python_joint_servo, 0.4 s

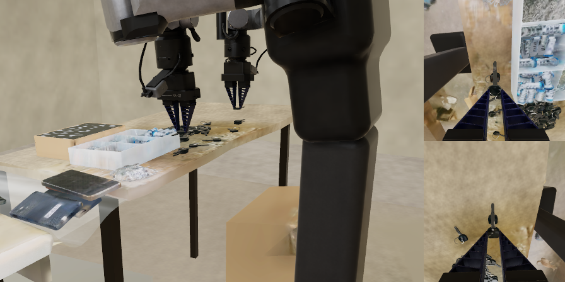R joints -50 -78 42 -96 -88 86 37, 354 -344 64, -5 0 -100, -99 14 5, 22. L joints -80 43 -66 -103 84 88 -75, 326 48 65, -5 -1 -100, 100 -6 -5, 22. Camera -235 892 298, 47 -84 -25, -87 -49 0
right.servo_j([-0.874, -1.365, 0.730, -1.679, -1.534, 1.494, 0.650])
right.gripper.move(0.022)
left.servo_j([-1.390, 0.753, -1.147, -1.798, 1.462, 1.539, -1.303])
left.gripper.move(0.022)

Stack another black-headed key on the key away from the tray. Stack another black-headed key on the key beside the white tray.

right.servo_j([-0.876, -1.361, 0.731, -1.675, -1.529, 1.499, 0.673])
right.gripper.move(0.011)
left.servo_j([-1.395, 0.749, -1.150, -1.793, 1.464, 1.539, -1.310])
left.gripper.move(0.011)
